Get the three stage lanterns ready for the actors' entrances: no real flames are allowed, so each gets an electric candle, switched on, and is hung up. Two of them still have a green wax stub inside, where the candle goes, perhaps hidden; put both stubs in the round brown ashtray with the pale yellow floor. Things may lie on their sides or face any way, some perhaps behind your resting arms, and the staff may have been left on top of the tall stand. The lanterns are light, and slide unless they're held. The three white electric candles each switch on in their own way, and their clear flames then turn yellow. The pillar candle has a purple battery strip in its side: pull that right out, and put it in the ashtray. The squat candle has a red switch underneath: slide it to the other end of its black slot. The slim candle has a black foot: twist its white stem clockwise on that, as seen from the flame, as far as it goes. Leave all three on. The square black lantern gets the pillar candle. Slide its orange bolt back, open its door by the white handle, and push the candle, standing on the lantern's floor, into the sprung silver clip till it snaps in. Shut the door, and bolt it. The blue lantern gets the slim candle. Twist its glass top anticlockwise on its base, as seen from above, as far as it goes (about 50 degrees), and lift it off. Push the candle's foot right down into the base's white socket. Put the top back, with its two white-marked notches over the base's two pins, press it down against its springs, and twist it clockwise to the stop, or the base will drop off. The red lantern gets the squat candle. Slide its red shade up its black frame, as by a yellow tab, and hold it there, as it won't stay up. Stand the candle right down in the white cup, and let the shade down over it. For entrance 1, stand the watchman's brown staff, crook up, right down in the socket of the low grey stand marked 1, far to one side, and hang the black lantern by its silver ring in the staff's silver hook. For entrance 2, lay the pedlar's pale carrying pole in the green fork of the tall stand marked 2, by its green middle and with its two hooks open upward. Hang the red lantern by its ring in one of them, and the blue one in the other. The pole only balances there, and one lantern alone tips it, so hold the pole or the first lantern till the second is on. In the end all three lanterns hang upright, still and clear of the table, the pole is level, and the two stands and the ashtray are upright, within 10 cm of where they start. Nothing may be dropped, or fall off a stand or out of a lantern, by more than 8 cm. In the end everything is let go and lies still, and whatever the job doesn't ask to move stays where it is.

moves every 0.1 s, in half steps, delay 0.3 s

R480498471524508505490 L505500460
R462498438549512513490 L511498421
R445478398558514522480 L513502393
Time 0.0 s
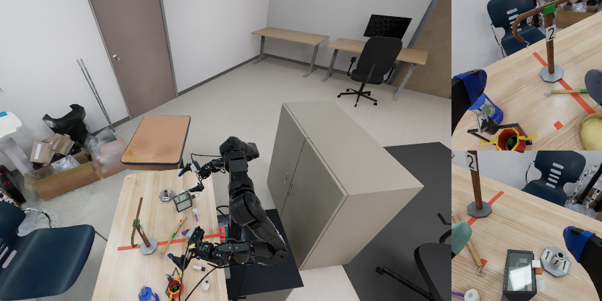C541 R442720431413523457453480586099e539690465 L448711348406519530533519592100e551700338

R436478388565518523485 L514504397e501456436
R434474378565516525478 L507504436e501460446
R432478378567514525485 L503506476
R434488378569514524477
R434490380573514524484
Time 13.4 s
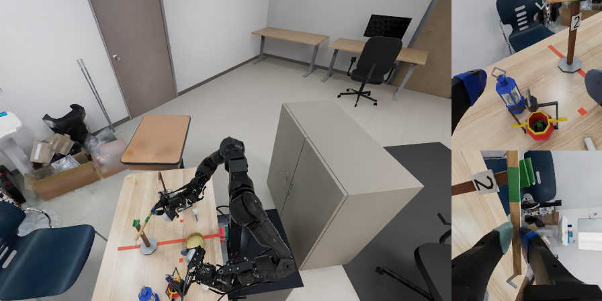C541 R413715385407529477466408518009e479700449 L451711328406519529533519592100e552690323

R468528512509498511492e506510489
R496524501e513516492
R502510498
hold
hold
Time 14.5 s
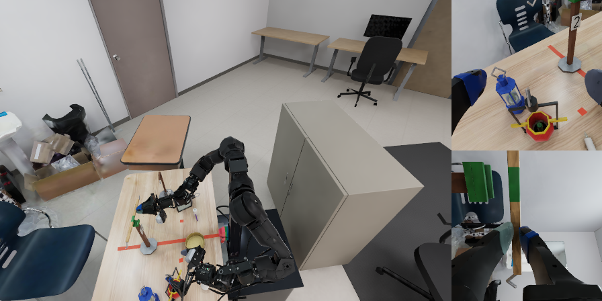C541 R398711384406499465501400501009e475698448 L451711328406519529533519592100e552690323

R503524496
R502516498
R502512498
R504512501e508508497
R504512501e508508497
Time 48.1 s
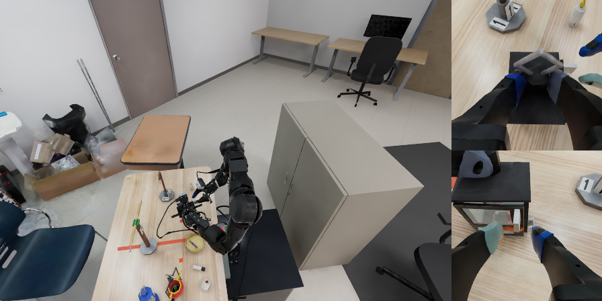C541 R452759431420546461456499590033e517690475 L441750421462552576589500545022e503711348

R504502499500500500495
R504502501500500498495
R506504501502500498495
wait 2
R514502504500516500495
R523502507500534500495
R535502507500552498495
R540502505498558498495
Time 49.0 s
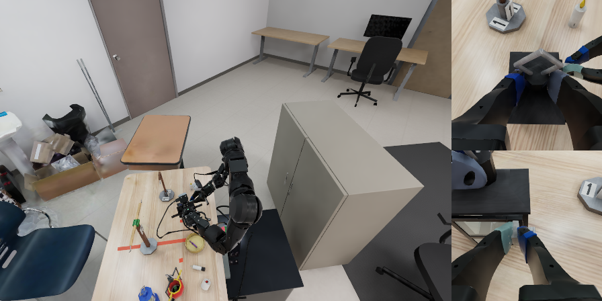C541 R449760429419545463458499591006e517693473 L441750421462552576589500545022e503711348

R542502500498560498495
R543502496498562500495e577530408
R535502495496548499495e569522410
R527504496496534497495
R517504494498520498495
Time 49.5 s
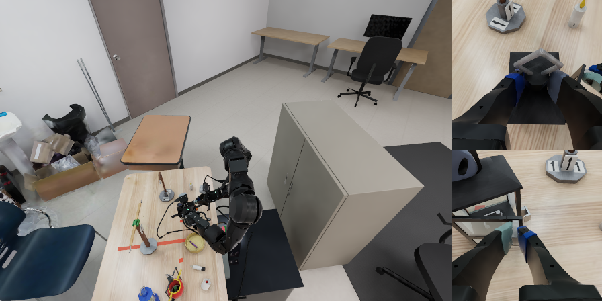C541 R457760430410544503502498600006e528698463 L441750421462552576589500545022e503711348

R514504498498514498495
R510504497498506498540
R508504499500502498540e522496473
R494504497500470498540e510486517
R486506500501442496520
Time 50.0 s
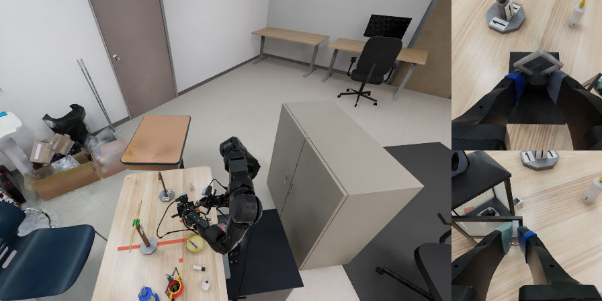C541 R461760430413545523525499597006e537702449 L441750421462552576589500545022e503711348

R473500506504414499513
R464496495502396500508
R496496487504424499492
R531500482508460497489
R558504457501480494489e518490500
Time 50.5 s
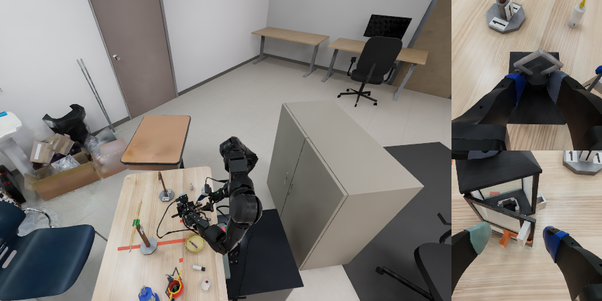C541 R460762427413548488487501599057e535697459 L441750421462552576589500545022e503711348

R558500457499488496495
R549496454
R545494452
R534492444
R526492439
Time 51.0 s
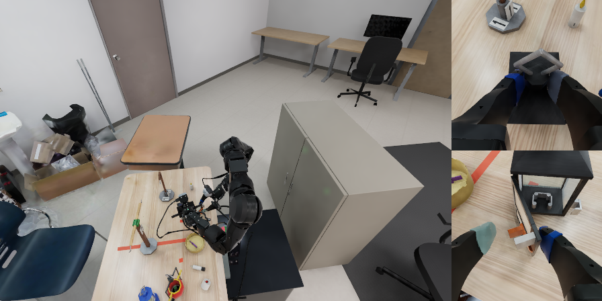C541 R467762420426551456448498585047e530693468 L441750421462552576589500545022e503711348

R512492443
R503492448
R507486481
R513478508
R528472532
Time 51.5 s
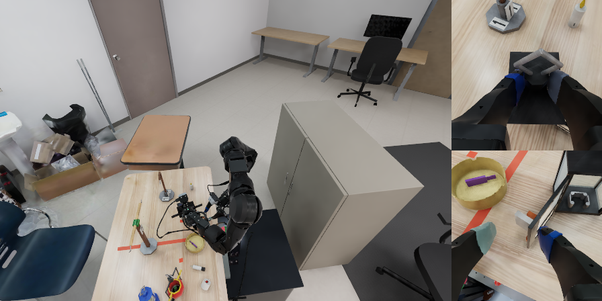C541 R475761407427552456447499585047e534694464 L441750421462552576589500545022e503711348

R536470543
R500488563495504509493
R463508582490506517493
R439524595493508519489
R433526592493506521492
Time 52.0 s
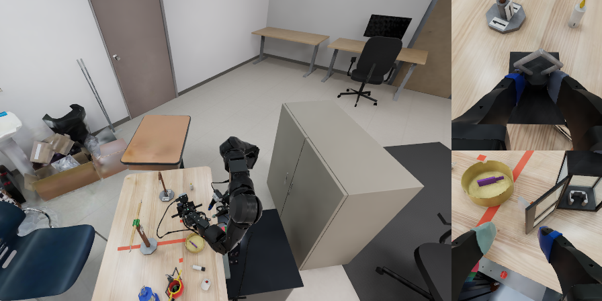C541 R480756409426549454447500585045e536690467 L441750421462552576589500545022e503711348

R422536554496504514494
R412548522501504506500
R422534497499504504500
R442524494
R472514498
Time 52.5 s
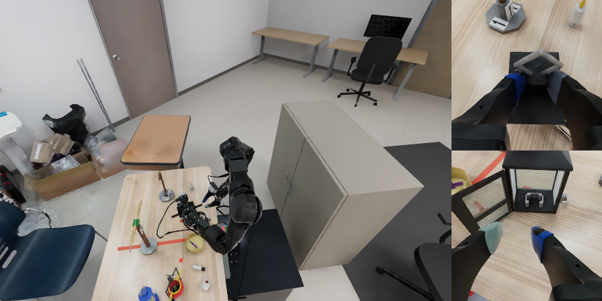C541 R467762426419536453450499586032e530694467 L441750421462552576589500545022e503711348

R488504500
R496500501
hold
R496498499
R496498499
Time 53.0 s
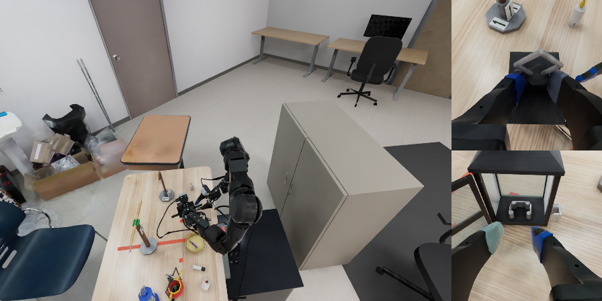C541 R457767426418535455451499587032e524700463 L441750421462552576589500545022e503711348

R496498499
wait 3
R497498550500522500500
R497496596500544500500
R504498636502558498509
R504498648502562498509
R502498650502564498511
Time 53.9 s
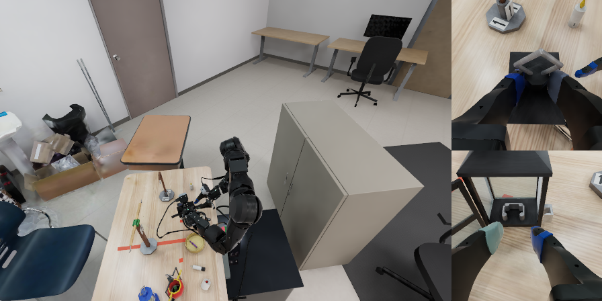C541 R456766427416534458455500589032e524700463 L441750421462552576589500545022e503711348

R502498646502564500506
R492504592502538500500
R480512540502514498500
R481506509
R492500501
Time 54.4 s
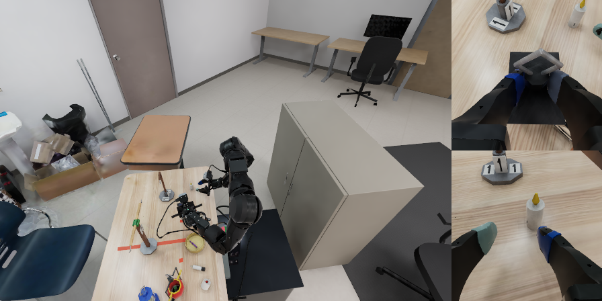C541 R455765465407534510511500599045e530699462 L441750421462552576589500545022e503711348

hold
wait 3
R481510505500504498500
R458516508500510500500
R444512509500512502500
R446512509500510502500
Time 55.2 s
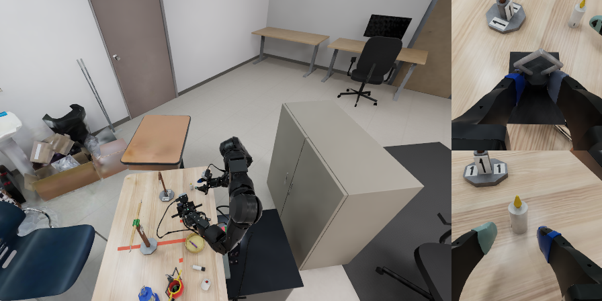C541 R453767468407535514515499599045e527700461 L441750421462552576589500545022e503711348

R471508508502506500466
R490502503500502500466
R500502498500500500479
R500502498500500500488
R502502500500500498488
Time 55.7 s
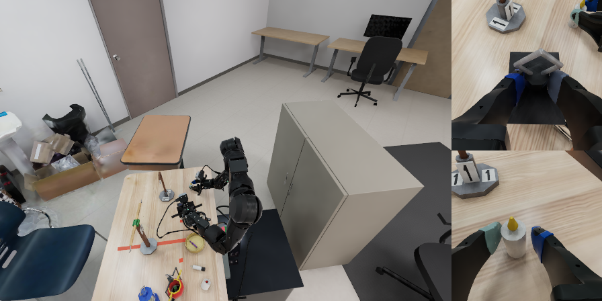C541 R443769470408534520522500598028e520705457 L441750421462552576589500545022e503711348

R502502500500500498488
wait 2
R503484496
R503466492500498500490
R526458445496474499490
R542456403494454501490
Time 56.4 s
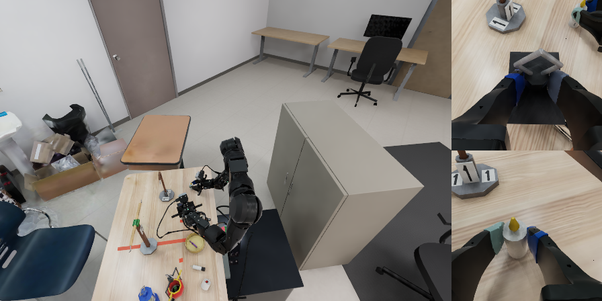C541 R443769469409535521522499598024e521704458 L441750421462552576589500545022e503711348

R555472366494436499490
R554484352494428501490
R550500355499426506490
R549514361503426508490
R506518410501456506490
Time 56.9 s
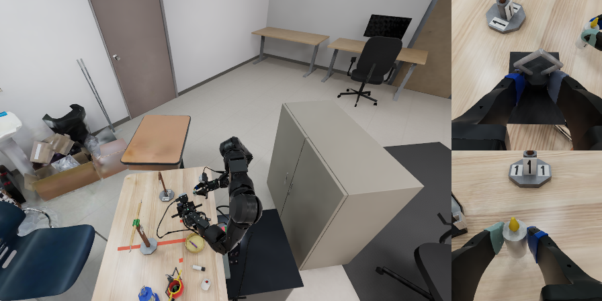C541 R451764453408538495495502600024e529698464 L441750421462552576589500545022e503711348

R466514453499486506490
R462504483499500506490
R485498492
R498496500
R498496500
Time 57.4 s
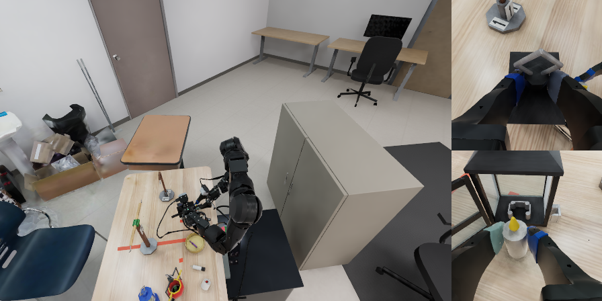C541 R456767425419536454451500587024e523700463 L441750421462552576589500545022e503711348

R498494500
R498496500
R498496500
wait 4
R485500490
R470500482500500502490
R461502478
R463504479
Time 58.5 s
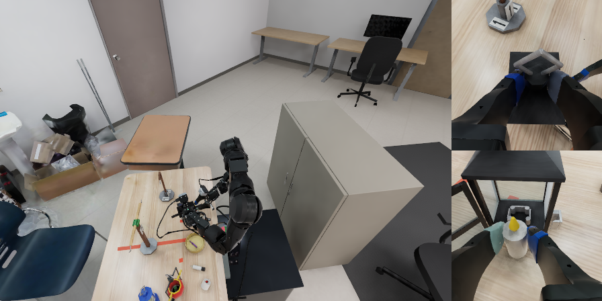C541 R455767424419535454450500587024e522701462 L441750421462552576589500545022e503711348

R468506482
R470502484
R472502486
R472500486 L504502501
R485500492 L504500501
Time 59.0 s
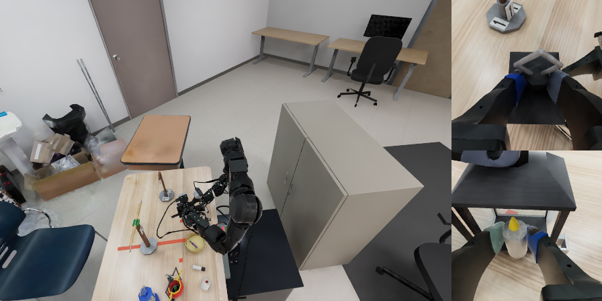C541 R447768420418534454450500587024e518704459 L441750421461552576589501545022e503711348

R500500500
R504502503
hold
hold
hold
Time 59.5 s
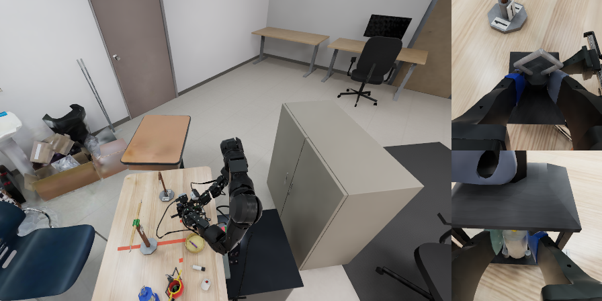C541 R443767418418534453450500587024e515706458 L441750421461552576589501545022e502711348

R502502500500500500514
R502502500500500500509
R502502500500500500505
R499502504
R515500512
R528498518
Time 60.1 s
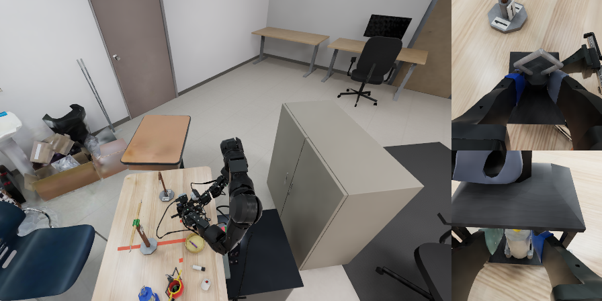C541 R444767417419534452449500586032e516705458 L441750421461552576589501545022e502711348

R547498525
R551490529502500502500
R566474533502500500512
R578460533500500498512
R579452513503498496516
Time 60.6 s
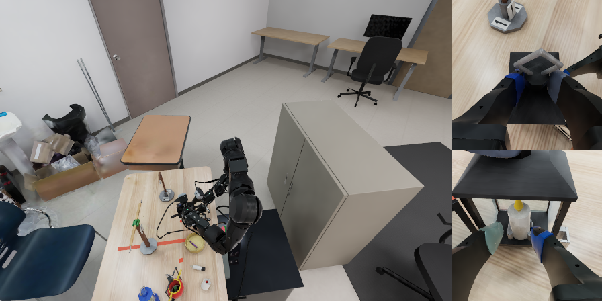C541 R450768421419534453450500587032e520703460 L441750421461552576589501545022e502711348

R572450494503496492510
R566448477503494492514
R562450472503494492509
R549472438501496494506
R533494406
